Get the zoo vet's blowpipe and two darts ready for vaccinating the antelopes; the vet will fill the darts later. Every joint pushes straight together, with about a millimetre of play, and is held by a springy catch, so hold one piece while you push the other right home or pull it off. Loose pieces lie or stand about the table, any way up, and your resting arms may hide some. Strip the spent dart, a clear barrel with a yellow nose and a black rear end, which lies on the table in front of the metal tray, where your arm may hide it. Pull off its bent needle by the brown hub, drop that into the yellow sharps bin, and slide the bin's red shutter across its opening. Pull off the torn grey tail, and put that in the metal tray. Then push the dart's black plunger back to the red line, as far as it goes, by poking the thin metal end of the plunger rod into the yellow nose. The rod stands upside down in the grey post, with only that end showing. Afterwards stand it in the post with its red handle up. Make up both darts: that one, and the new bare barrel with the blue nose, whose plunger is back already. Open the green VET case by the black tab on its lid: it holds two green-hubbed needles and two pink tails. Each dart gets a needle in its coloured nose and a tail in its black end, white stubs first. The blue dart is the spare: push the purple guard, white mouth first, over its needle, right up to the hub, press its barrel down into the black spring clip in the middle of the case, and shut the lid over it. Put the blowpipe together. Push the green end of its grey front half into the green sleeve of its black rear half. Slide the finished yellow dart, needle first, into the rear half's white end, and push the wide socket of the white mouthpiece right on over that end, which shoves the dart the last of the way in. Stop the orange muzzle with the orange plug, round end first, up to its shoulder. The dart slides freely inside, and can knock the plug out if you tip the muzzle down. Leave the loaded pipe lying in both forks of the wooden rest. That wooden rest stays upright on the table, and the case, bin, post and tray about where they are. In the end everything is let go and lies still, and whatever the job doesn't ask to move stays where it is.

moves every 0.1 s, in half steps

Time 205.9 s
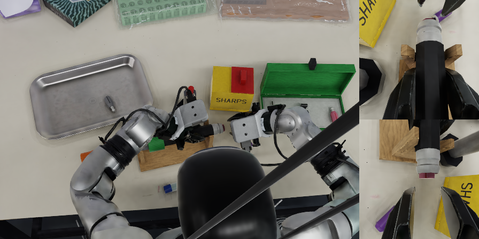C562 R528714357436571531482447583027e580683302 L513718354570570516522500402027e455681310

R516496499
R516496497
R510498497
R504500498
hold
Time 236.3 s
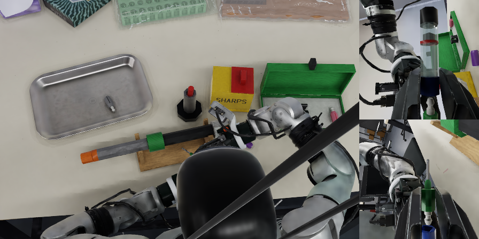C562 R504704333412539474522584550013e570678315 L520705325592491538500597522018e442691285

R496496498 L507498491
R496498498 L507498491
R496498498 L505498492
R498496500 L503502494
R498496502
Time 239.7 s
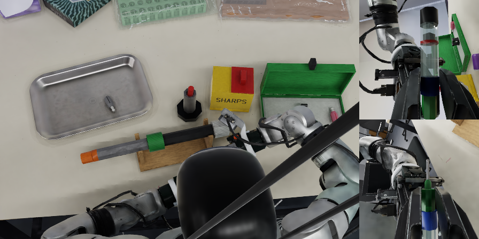C562 R509704328411538475521584550013e575679310 L521705323592491537501597522018e442691285

R500500500500500500514
R500500500500500500511
L502496498
L502496498
L502496498
L502496498
R512496501 L502498498
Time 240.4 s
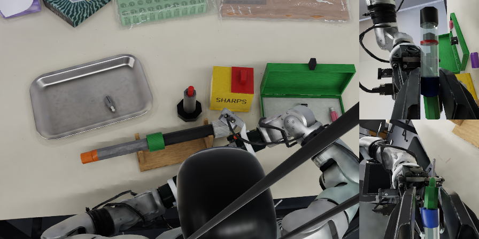C562 R509704329411537475521584549025e576678310 L520705324592491538500597522018e442691285

R522490504
R541484510
R551480514
R564488522507508493500
R568500524513516485500
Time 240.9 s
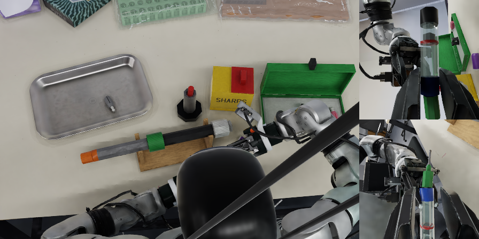C562 R519700331411540477524583550025e579673308 L520705324592491537501597522018e442691285

R574506526518522481500
R576506529522522482500
R560504525517518485500
R562504525519518484500
R568506526520520482500
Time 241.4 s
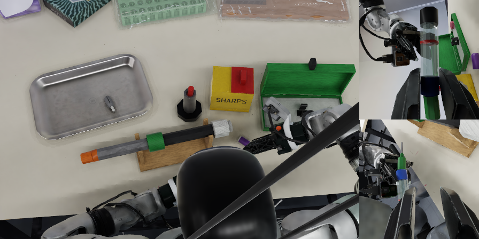C562 R534702336415553496542572555025e586668301 L520705324592491537501597522018e442691285

R564508524517520483500
R564508526519520484500
R572510528522520482500
R566508526519518484500
R566508528520518482505
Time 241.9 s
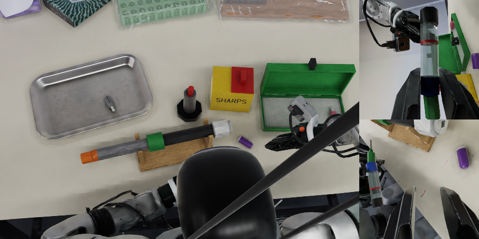C562 R547704340423562514558559556026e590663294 L520705324592491537501597522018e442691285

R574510528522522480505
R568508526520520482500
R568508530522522482500
R573508532522524480500
R568508526517520483500
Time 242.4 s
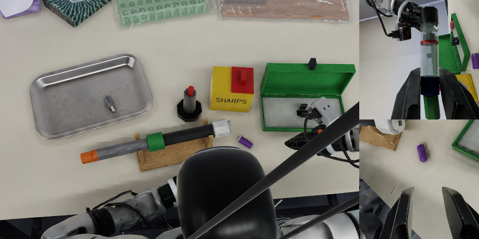C562 R561708344435569532573544553029e592660289 L520705324592491537501597522018e442691285

R567506532521520484500e503500484
R575512533524522480500
R566510528520520480500
R566506532522520480500
R575512535522524476500
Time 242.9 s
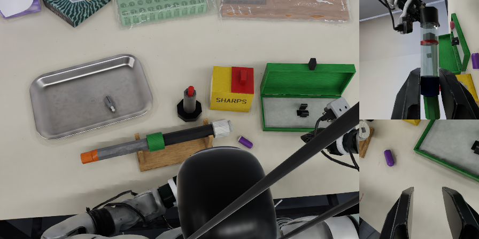C562 R571710348446570547582531548030e592660286 L520705324592491537501597522018e442691285

R568512528518520479500
R568516530518520479500
R575520533520524478500
R564518524516520479500
R562520521514518479500
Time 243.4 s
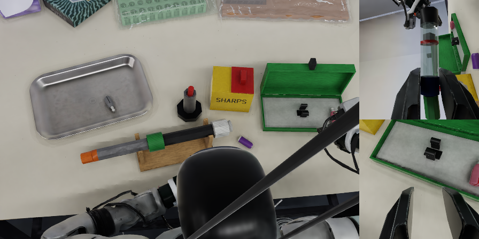C562 R584714355464567565592513537030e592664286 L520705324592491537501597522018e442691285

R560520521514518479500
R560524523514520479500
R545514514509514485500
R537512511507510487500
R535510511505510486500
